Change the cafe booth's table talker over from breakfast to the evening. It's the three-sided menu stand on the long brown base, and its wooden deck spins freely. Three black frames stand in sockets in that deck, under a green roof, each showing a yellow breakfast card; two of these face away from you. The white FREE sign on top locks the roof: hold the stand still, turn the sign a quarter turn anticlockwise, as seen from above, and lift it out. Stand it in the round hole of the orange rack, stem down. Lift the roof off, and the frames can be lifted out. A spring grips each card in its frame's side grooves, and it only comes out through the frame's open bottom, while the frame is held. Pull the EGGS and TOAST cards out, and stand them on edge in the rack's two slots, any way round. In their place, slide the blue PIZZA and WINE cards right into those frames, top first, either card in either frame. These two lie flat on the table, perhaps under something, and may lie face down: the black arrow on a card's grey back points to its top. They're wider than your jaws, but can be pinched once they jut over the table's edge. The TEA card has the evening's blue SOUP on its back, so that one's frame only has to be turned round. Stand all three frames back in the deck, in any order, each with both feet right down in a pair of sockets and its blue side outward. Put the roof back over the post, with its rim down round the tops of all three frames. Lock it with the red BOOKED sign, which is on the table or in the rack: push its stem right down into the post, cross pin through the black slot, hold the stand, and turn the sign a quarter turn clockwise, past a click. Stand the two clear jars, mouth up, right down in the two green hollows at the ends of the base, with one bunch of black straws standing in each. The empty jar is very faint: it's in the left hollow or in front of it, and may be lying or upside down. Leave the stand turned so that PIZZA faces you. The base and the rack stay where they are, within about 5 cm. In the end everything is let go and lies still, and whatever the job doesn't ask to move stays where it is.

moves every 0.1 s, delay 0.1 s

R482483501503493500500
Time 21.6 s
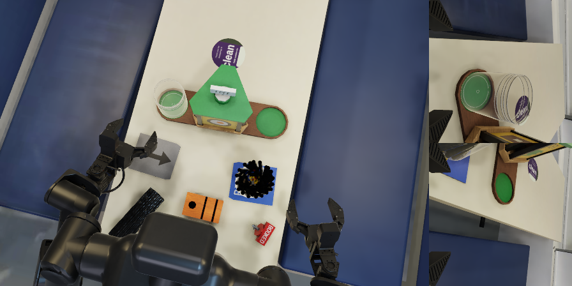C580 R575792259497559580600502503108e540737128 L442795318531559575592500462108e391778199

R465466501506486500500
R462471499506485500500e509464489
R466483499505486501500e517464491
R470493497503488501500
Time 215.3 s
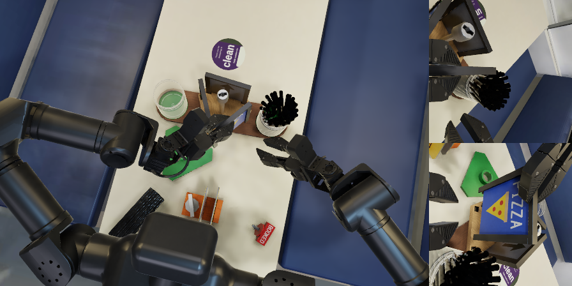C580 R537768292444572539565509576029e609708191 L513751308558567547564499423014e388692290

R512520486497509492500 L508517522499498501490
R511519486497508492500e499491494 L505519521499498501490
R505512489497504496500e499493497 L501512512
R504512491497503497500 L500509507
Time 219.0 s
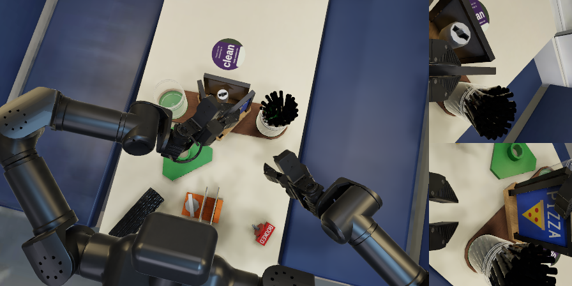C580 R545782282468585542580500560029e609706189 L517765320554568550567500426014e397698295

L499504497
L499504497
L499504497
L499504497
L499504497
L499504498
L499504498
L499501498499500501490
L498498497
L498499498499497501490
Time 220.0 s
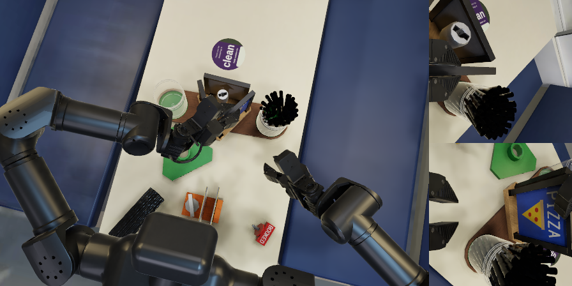C580 R545782282468585542580500560029e609706189 L517765319554568549568500426014e397697295

L499499499499495501490
L501499500500497501490
hold
hold
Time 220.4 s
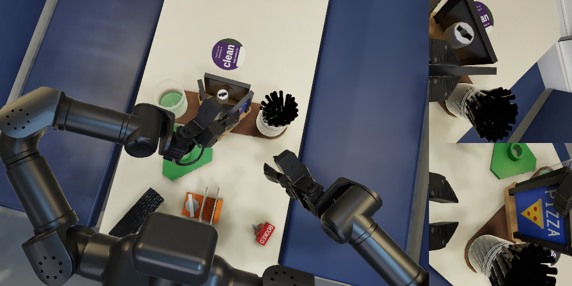C580 R545782282468585542580500560029e609706189 L517765319551569551570500429014e398697295

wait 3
L500502501500500500505
L501504502
L501504502
L500503501
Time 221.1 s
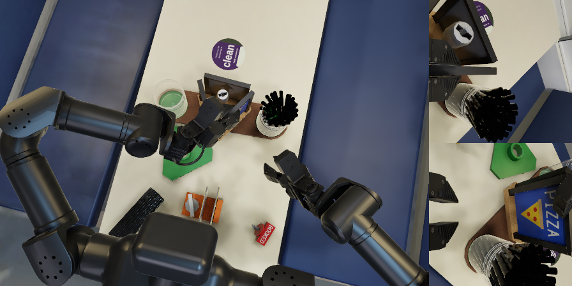C580 R545782282468585542580500560029e609706189 L517766319551569551570500429014e399697296

hold
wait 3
L501502501
L501505501
L501504501
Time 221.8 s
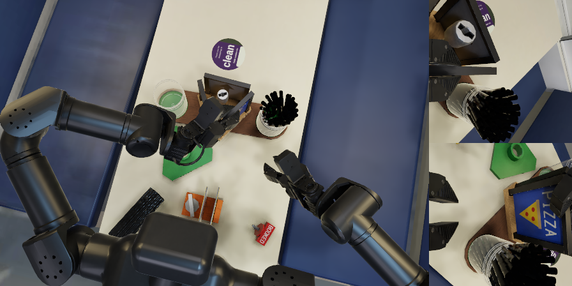C580 R545782282468585542580500560029e609706189 L517767319551570551570501429014e399698296

L501503501
L501505501
L501503501
hold
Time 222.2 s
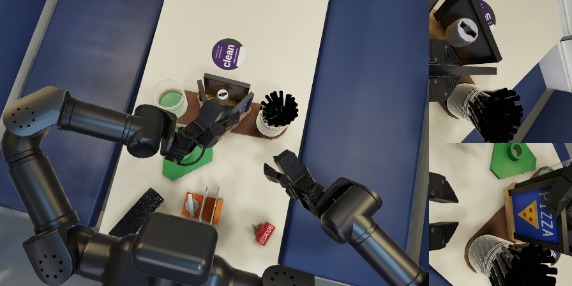C580 R545782282468585542580500560029e609706189 L517769319551569551570500429014e399699296

hold
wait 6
L497501498500508500500
L494501496500515500500
L489502498500517500500
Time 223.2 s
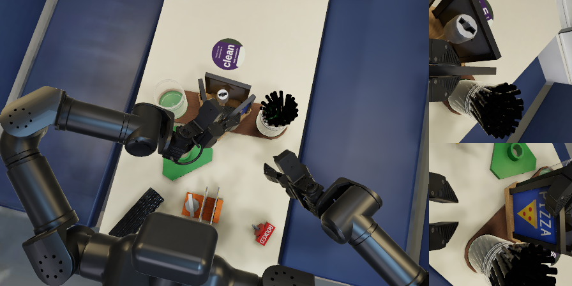C580 R545782282468585542580500560029e609706189 L517769318556569546564500423014e397699295

L489502499500517500500
L489502500500517501500
L489502500500518501500
L488502500500518501500
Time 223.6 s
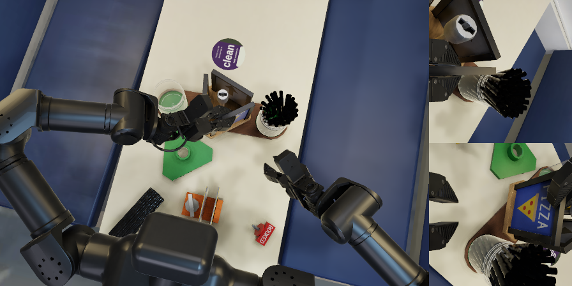C580 R545782282468585542580500560029e609706189 L514769316567569529541500409014e389697292

L488502501500517501500
L488502502500517501500
L488502502500517501500
L488502503500517501500
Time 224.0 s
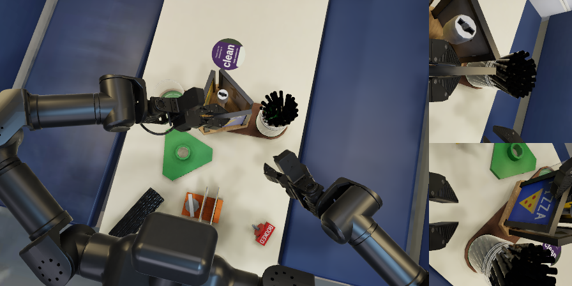C580 R545782282468585542580500560029e609706189 L510769315572569508511500401014e385697290

L489502503500516501500
L493502503500509500500
L496502503500507500500
L495501501500509500500
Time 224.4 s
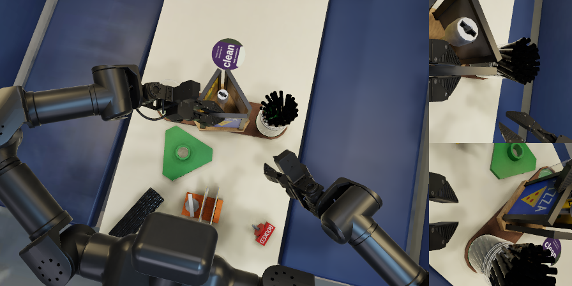C580 R545782282468585542580500560029e609706189 L506769316572569495493500400014e385697290

L495501502500510500500
L495501502500509500500
L496501502500509500500
L495501502500509500500
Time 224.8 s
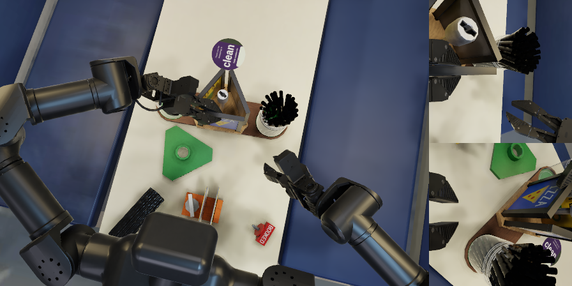C580 R545782282468585542580500560029e609706189 L504769316571569485479500402014e386698291

L497501502500505500500
hold
hold
hold
